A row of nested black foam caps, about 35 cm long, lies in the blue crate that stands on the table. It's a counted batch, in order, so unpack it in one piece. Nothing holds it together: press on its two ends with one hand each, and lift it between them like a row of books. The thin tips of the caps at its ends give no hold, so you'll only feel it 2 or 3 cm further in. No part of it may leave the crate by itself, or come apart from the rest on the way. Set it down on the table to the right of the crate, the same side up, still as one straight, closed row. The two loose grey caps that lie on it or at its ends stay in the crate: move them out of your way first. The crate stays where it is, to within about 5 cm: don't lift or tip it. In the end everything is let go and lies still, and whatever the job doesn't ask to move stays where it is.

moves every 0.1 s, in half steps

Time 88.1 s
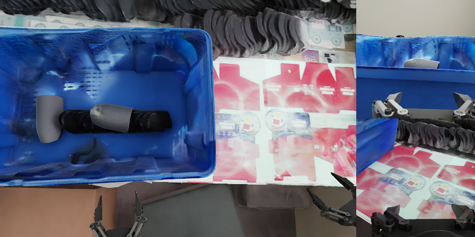C577 R619668240461558571587499549090e670599100 L479666234489525596599497512089e499645074

R486484508497494499500 L500488500
R470468516496486498500 L500474500497500499500
R447442532497476495500 L498452501494500499500e464498503
R437432539494472494500e580486608 L498436504496500500500e451500509
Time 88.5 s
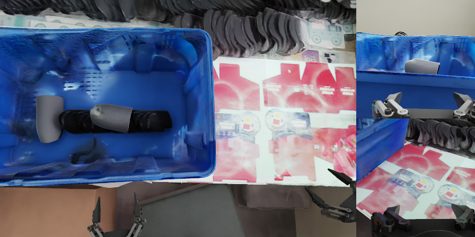C577 R612661243455562564582501557090e677600109 L478661234489529595599496513089e495646075

R436430541499474494500e579472618 L495426510493502500500
R442446531498476492500 L487428513490502499500
R441456527496478493500 L475432520491502501500e392504550
R441456534499480494500e546472617 L471452525490502499500e301452547
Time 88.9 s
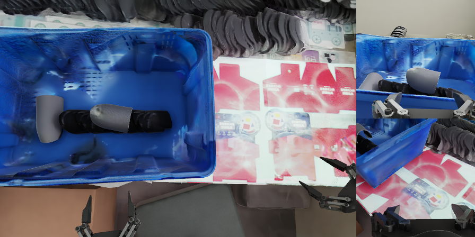C577 R600651249448566554573501568090e689596130 L475649237491537592599494512089e479646083

R439462535500482496500e541456620 L467472527487502501500
R439474526497482495500 L467488527485504502500
R437480524497486495500 L464498529487502501500e383434553
R434480526497488495500e512450619 L459504530487500501500e407438550
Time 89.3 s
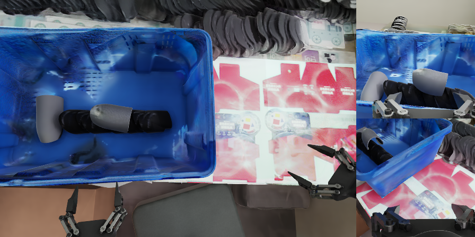C577 R588645255445568548567501575090e694589153 L469647242492547588599495511089e447633094

R431488521497488495500 L461512529487502498500
R430496520498488497500 L460516527487502498500
R429500518499490498500 L460520527487500498500e446450538
R430500520499492498500 L460518527488500500500e450450538
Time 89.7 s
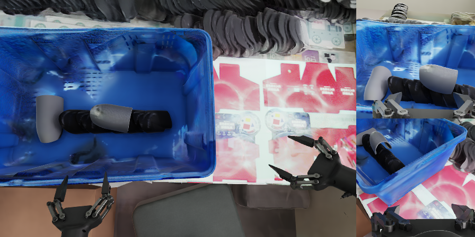C577 R575644260443570544562502578090e693582175 L461650247495555583599494511089e436624103

R427502519499492498500 L460520527488500500500
R428502521501494497500 L463520527488500500500
R427504519499494498500 L463520527489500497500e463452539
R426504517499494498500 L460518527489500497500e464446536
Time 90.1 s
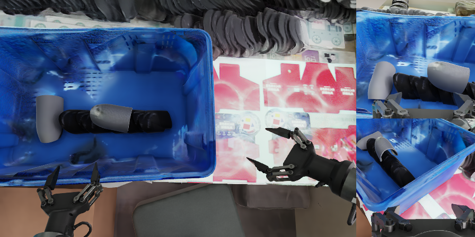C577 R561644264442570542560502580090e687578194 L455654253496562579599493510089e429616110

R429506518498494497500 L457520526488500500500
R428506516499494498500 L462520526488500500500
R428504521500494500500 L462520526487500498500e474450542
R428506516499494498500 L459518525487500498500e474444542
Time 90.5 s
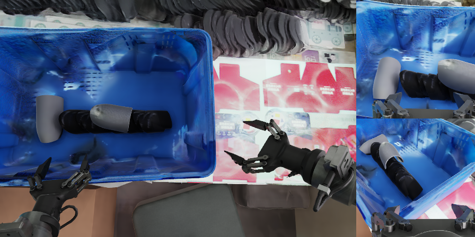C577 R549644268442571539558503581090e679575208 L449658257497568574599493510089e424608118

R429504518e436462575 L457518526488500500500
R426504517499494498500e432456570 L460518527488500500500
R431502521500494496500 L459520525487500498500
R429500522501494497500 L455518526487500498500
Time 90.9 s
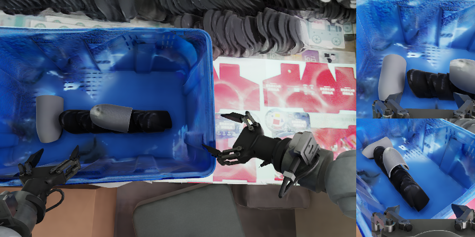C577 R536645272442572537556503583090e666568222 L442662263499574568599492510089e420599127

R428502521502494499500 L455518526488498500500
R429506518e426468548 L457518526488498500500
R429506518499496498500e423462543 L465520526487502498500
R431504521500492496500 L457518526488500500500
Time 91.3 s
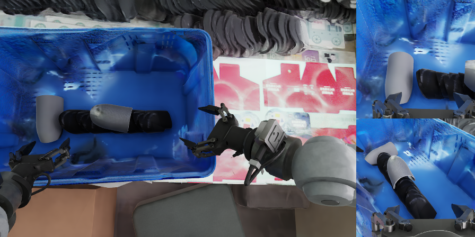C577 R522646276441572535554503584090e652563231 L435666268501579561599491510089e419589137

R429504522499492498500 L456518527488498500500
R429508518496490498500 L459518525487500498500
R430516512495486496500e421476528 L456516527488500500500
R431516517496486498500e416472523 L453516527488498500500
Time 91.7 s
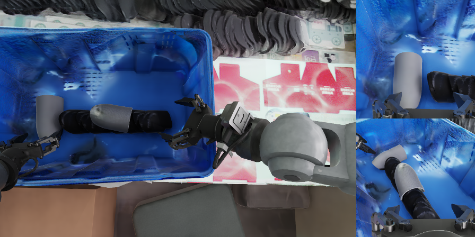C577 R508647279439574529548505588090e638560237 L428670273502584554599491510089e420579149

R434520519497482495500 L456518524488500500500
R438520517496480493500 L455516523489500502500
R461516512497488495500 L466510514494498501500
R467520508496488498500e445480506 L474508511496498500500
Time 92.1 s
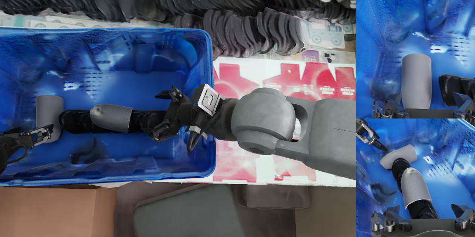C577 R496651282438576518536507593090e624558241 L421673277503588548599491511089e424573161

R470524504495484496500e438476503 L480510513494500499500e519476542
R472518512499486494500 L481508514494500501500e523474545
R473512510498488497500 L477504509
R484512505498494497500 L486502504497500499500
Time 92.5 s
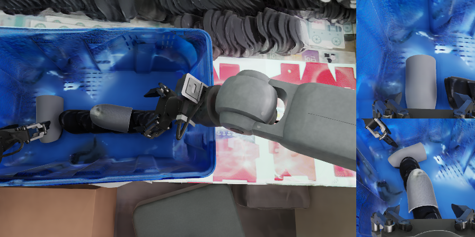C577 R490654283439578510527509596090e614556242 L418674279504589545599490511089e427569168

R489514502498494497500e466484498 L490504504e515482524
R487512498496492498500e463482497 L491506505498500501500e519476531
R491508505501494497500 L488504503497500502500
R490506506499494498500 L489502505
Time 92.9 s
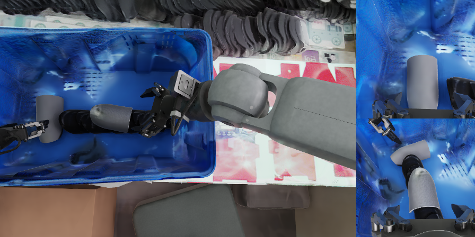C577 R488656283439579506523510597090e608554242 L417675280504590544599490511089e430566172

R489508502499492498500 L491502505498500501500
R490512504499494498500 L495506503e519482528
R493512500497496499500e476496499 L495504503497500499500e523478530
R498508501e482494497 L490500499
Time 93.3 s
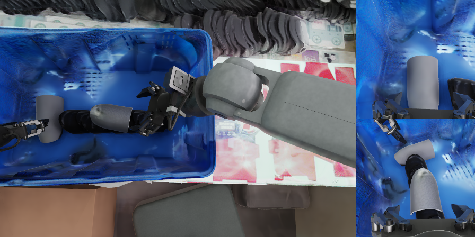C577 R487657283439579502519512597090e605555242 L416676281505590542599490511089e433565176

L493498500
hold
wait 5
R493518500502498503500 L500518512503500501500
R488536500502498508500 L500536526506500501500
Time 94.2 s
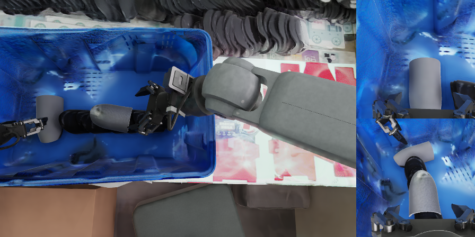C577 R485658284437578503518510598090e604556242 L415678283504590544599490511089e434566178

R490560495501498509500 L501554532508500502500
R489570497499498510500 L500556538510500501500
R483570499500500507500 L499560536507500500500e527548540
R475566497498500504500e485568509 L497560537506498501500e533554543
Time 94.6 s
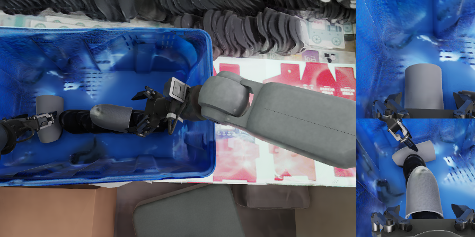C577 R482668285433574503517511598090e603564244 L417688290504587549599489510089e437574184

R465558493e475566506 L494558532
R462550495 L494556529
R475530494 L494530520
R480524494 L493522516
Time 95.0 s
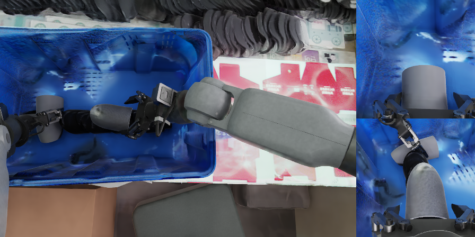C577 R476677284432573503516511598090e597574244 L416699296503587549599491510089e444586191

R478524499 L493526519
R483522496e496536500 L501524513
R491512494500498500494e506526501 L496508505500500500494
R499504498499502503494 L492496502502500499494
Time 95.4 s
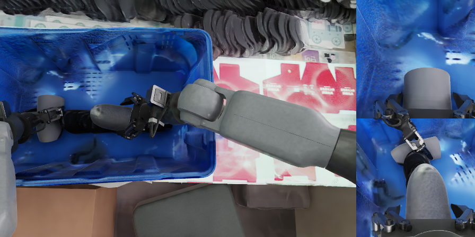C577 R473680284432573502515511598088e596578244 L416702298503587549599490510088e447592193

R503504501500502500488 L497500499500500500488
R502504496500500500488 L499504498500500500488
R501504497500500500488 L499502498500500500488
R501504497500500500488 L499502498500500500488
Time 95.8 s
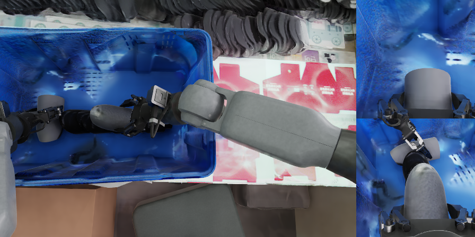C577 R473680284432573503516511598074e596578244 L416702298503587550599490510079e447592193

R502502499500500500488 L499502498500500500488
R502502499500500500488 L500502500500500500494
R502502499500500500494 L499502498500500500494
R500502500499500498494 L499500498500500500494
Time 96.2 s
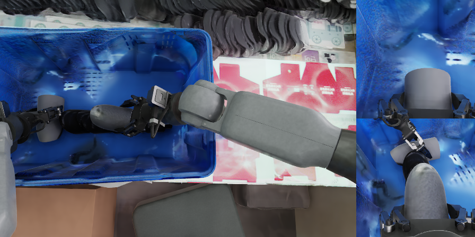C577 R473680284432573503516511598072e596578244 L416702298504587550599490510079e447591193

R500484500499500498494 L500484500500500500504
R500466500500500500504 L499466498
R498454501 L498456501
R497452507 L499456503
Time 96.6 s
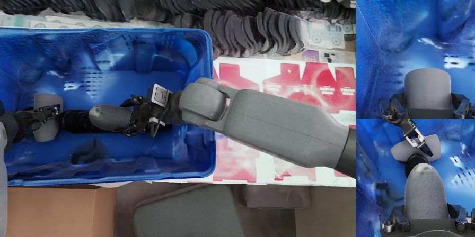C577 R474676283432574502516512598072e598576244 L416696298503587550599490510079e445587192

R497468507e513494502 L503476501
R499484506e510502501 L501490502
R499494503
hold
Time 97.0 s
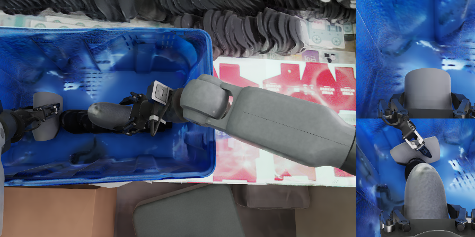C577 R473673284432573503516511598072e599575245 L416694298504587550599490510079e444584192

R498496501
R498496501
R498496501
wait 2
R509498515497512499500 L497498502501502502500
R519498531496524500500 L497498502504504502500
R530500541494532499500 L495498503507508503500
R535502542493536497500 L496502500507510503500
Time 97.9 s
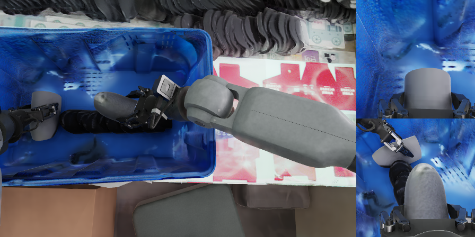C577 R477672290434574511531513594072e602575245 L416694298504585552599491507079e444584191

R534502540493536500500 L494504499507512503500
R533502538493536500500 L496506498507512503500
R537506541492538498500 L492504498508512505500
R531502539493536500500 L493502500508512505500
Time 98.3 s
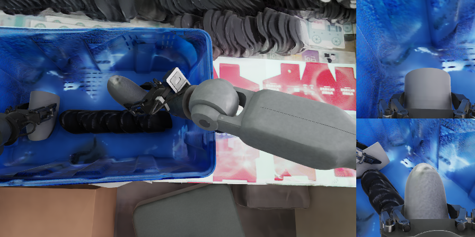C577 R485672301440576527559518579072e607577245 L414693299507582557600494497079e443585190

R531504539493536500500 L494504499507512503500
R532506541493536500500 L496504500507512503500
R532516541493536500500 L491502501508510505500
R532526544493538497500e486516499 L493502500509512504500
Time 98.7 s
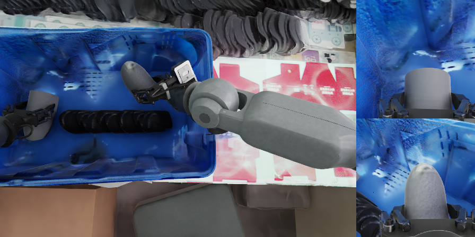C577 R492674311450577539578521559072e607580245 L413693300510579561599497488079e442587189

R523548530494528499500e478526499 L494504499507512503500
R510562517497516499500 L492508498505510504500
R511578507496508498500 L496508500504506502500
R504570500 L500512500
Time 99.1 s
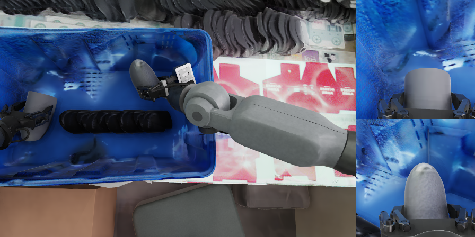C577 R495685315455578543584522549072e604586245 L411694299512577563598499483079e442589189

R500550496 L506510501
R500542496 L507506503
R499536498e495532496 L505506504
R501534497e497532495 L507506503
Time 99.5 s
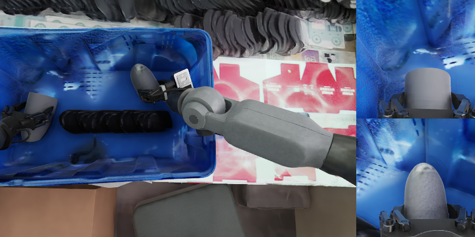C577 R495692315455579543584521549072e602591244 L411696299512577563598500482079e443591189

R500530496 L507506503
R501524497 L508504505
R498518497 L507504503
R499516498 L507504503
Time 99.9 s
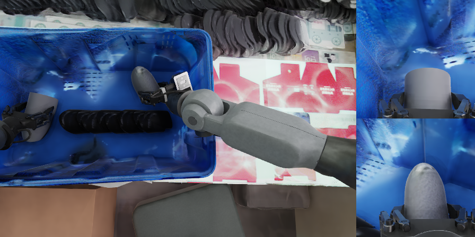C577 R495696314455579542584522549072e601594243 L411696299511577563598500482079e443592189

R499516498 L507506503
R499518498 L508506505
R499516498 L508504505
R501508497500500500516e503518498 L507500503503502501514
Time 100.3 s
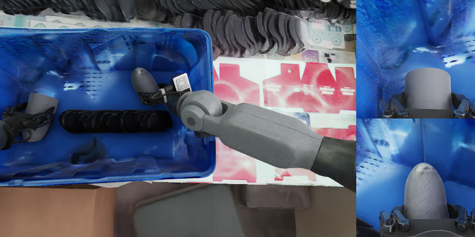C577 R495698315455579543584522549074e600596243 L411697299512577563598500482080e443593189

R501502497500500500516e506516499 L507498503502502499510
R501504497500500500512 L504500500500500500507
R501504497
R501504497 L507502500
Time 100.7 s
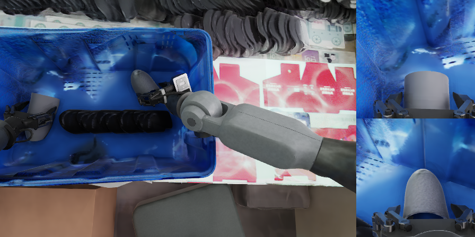C577 R495698314455578543584522549088e601597243 L412697300512576563598500482088e443592189

R501504497
R501504497
hold
R509486492 L498482485
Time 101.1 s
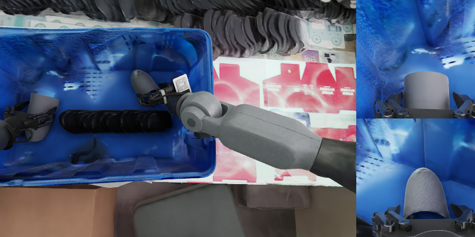C577 R495698314455579543584521549088e602597243 L412697299512576563598500482088e442590188

R517472485 L494464471
R525444480 L500432458500504500494
R532424476500496500500 L516416453499510503494
R529408478502484496495 L533420470502520511488
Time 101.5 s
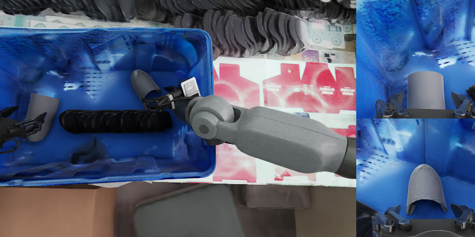C577 R500689307455580540583520552087e611590244 L411682291512576563597504477082e434574180

R526400484505476492495 L544436484502528515488e482438467
R520404487504474491492 L540464492501528513488e491466482
R516414488504474491495 L521478496504526514488
R510444496504484495500 L513494494502516511491
